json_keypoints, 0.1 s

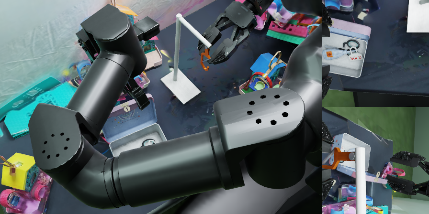R 309 -38 270, 6 86 -50, 99 -9 -4, 24. L 354 192 250, -27 -9 -96, -96 11 26, 43. Camera -22 469 1084, 33 -33 -89, -70 -71 0
{"right": {"points": [301.7, -141.1, 330.3, 286.7, -35.6, 270.9, 330.4, -39.7, 268.9]}, "left": {"points": [386.9, 202.7, 364.9, 324.2, 196.1, 258.1, 384.3, 188.9, 241.7]}}

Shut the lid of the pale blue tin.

{"right": {"points": [301.6, -141.1, 330.3, 290.1, -35.9, 270.7, 326.8, -39.3, 269.1]}, "left": {"points": [400.5, 186.6, 349.4, 340.9, 190.7, 240.6, 401.4, 178.3, 225.6]}}
